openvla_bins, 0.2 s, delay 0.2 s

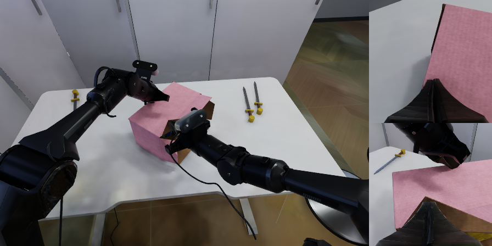R -33 6 552, -63 -38 68, 76 -49 43, 0. L -102 -94 676, 22 4 97, 94 27 -22, 0. Camera 607, 0 -65 -76

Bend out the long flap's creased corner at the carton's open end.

128 128 128 128 128 128 0 128 128 128 128 128 128 0
